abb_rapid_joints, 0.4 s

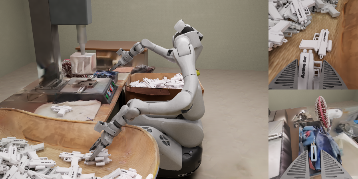R joints -77 -50 25 -110 78 -63 -32, 582 -531 129, 73 -19 -65, -26 -97 -1, 35. L joints 88 42 -2 -104 -66 38 31, 503 430 -116, 62 15 -77, 28 -96 3, 73. Camera 68 1716 777, 13 -93 -34, -99 -14 0
T_ROB_R: MoveAbsJ [-76.7,-50.4,25.2,-110.0,77.7,-62.7,-32.0], vmax, fine, tool0;
T_ROB_R: g_MoveTo 34.8;
T_ROB_L: MoveAbsJ [87.9,42.0,-1.5,-104.1,-65.8,38.0,31.0], vmax, fine, tool0;
T_ROB_L: g_MoveTo 73.1;

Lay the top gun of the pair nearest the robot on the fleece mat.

T_ROB_R: MoveAbsJ [-77.0,-50.8,25.6,-110.4,78.3,-62.5,-32.3], vmax, fine, tool0;
T_ROB_R: g_MoveTo 36.2;
T_ROB_L: MoveAbsJ [88.1,42.1,-1.9,-104.5,-66.4,38.5,31.4], vmax, fine, tool0;
T_ROB_L: g_MoveTo 52.5;
